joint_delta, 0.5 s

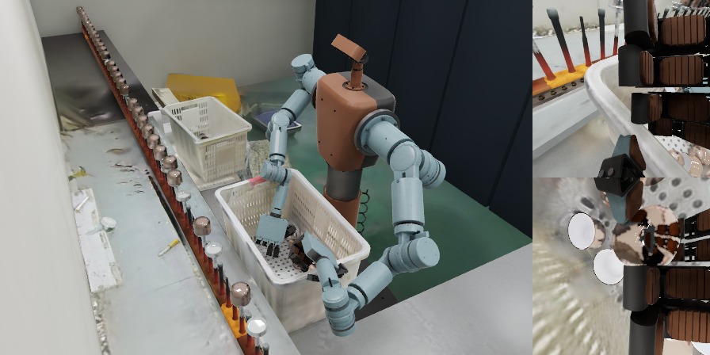R joints 156 -121 -41 29 -106 23 27, 295 50 64, -40 -59 -70, -75 -23 62, 37, tips -66 -75 104, -80 -125 116, -58 -138 114, -14 -82 63, 5 -92 54. L joints -125 -40 -75 48 -118 -126 -32, 361 421 285, 60 -4 -80, -3 -100 2, 5, tips -72 83 100, -71 112 107, -37 87 75, -12 82 61, 8 91 53. Camera 784 1241 1264, -28 -78 -56, -94 34 0

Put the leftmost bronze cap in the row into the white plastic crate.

R500500500500500500500541t492511511i490480503m490478501l500500500 L500500500500500500500495t500499501i500500500m500500500l500500500
